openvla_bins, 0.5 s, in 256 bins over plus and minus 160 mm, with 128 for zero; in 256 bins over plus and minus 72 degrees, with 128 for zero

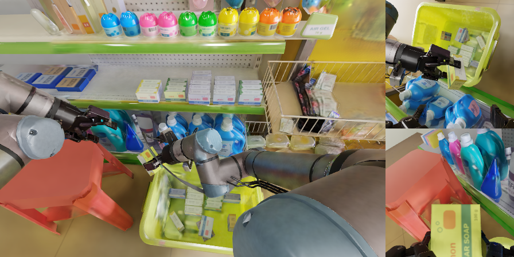R -162 131 706, -71 32 63, 53 -36 77, 65. L -280 18 578, 54 39 75, -81 47 34, 88. Camera 1093, -5 -65 -76

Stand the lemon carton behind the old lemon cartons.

92 93 92 139 97 118 73 128 128 128 128 128 128 255
